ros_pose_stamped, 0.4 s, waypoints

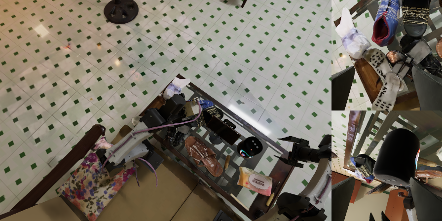R 448 -214 264, 8 39 -92, -88 -41 -25, 83. L 256 278 345, 72 -13 -68, -45 -84 -32, 86. Camera -28 130 1164, 27 23 -93, 65 -76 0
right_pose: {position: {x: 0.4483, y: -0.2143, z: 0.2640}, orientation: {x: -0.837, y: 0.509, z: 0.066, w: 0.191}}
right_gripper: {position: 0.0831}
left_pose: {position: {x: 0.2565, y: 0.2776, z: 0.3450}, orientation: {x: -0.872, y: 0.281, z: -0.398, w: 0.053}}
left_gripper: {position: 0.0865}

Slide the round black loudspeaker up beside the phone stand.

right_pose: {position: {x: 0.4551, y: -0.2272, z: 0.2583}, orientation: {x: -0.836, y: 0.513, z: 0.072, w: 0.180}}
right_gripper: {position: 0.0868}
left_pose: {position: {x: 0.2571, y: 0.2776, z: 0.3452}, orientation: {x: -0.872, y: 0.281, z: -0.397, w: 0.053}}
left_gripper: {position: 0.0870}
